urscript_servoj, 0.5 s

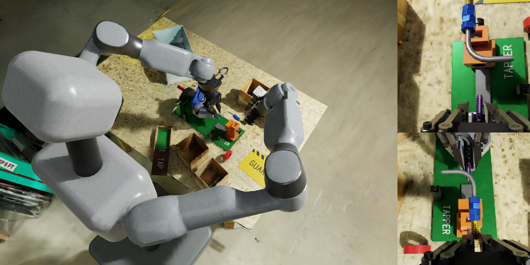R joints 52 49 -98 75 53 -18 -62, 580 -153 172, 5 38 -92, 100 -1 5, 10. L joints 132 77 -80 -74 -65 29 39, 581 -16 118, 15 -27 -95, -99 1 -16, 23. Camera -47 -406 1143, 41 33 -85, 63 -77 0
servoj([0.9119, 0.8627, -1.7022, 1.3055, 0.9330, -0.3178, -1.0879]) # right
rq_move(227) # right
servoj([2.3011, 1.3482, -1.3947, -1.2832, -1.1280, 0.5124, 0.6764]) # left
rq_move(190) # left

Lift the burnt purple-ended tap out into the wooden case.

rq_move(255) # right
servoj([2.3529, 1.3548, -1.3828, -1.2665, -1.1176, 0.4921, 0.6436]) # left
rq_move(186) # left
